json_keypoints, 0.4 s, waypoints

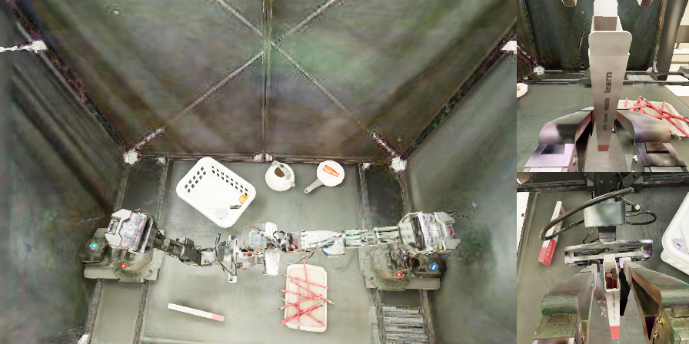R -28 45 247, -4 76 -64, 100 3 -2, 27. L -22 4 142, 4 -100 -5, -100 -4 0, 16. Camera -224 2 1234, 44 1 -90, 3 -100 0
{"right": {"points": [-23.2, -47.2, 324.2, -51.2, 43.8, 247.6, -4.3, 45.3, 246.6]}, "left": {"points": [-27.0, 123.6, 147.7, -39.6, 3.1, 141.5, -3.9, 4.7, 141.7]}}

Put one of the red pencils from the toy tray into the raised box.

{"right": {"points": [-19.3, -46.6, 321.6, -48.1, 44.5, 244.8, 2.3, 45.4, 243.4]}, "left": {"points": [-27.0, 123.4, 147.7, -31.9, 3.3, 141.4, -11.7, 4.1, 141.5]}}
